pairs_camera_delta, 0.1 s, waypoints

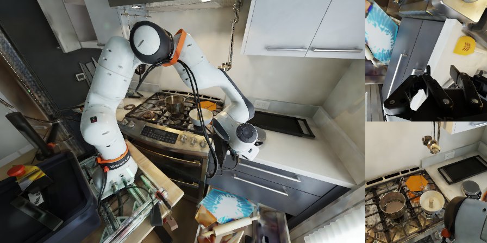R 282 166 755, 20 37 91, -5 -92 39, 44. Camera 648, -2 -81 -59

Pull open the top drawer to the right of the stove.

position x=+45 y=+34 z=+5 rotation rx=+3.2 ry=+1.4 rz=+2.1 grip=-4
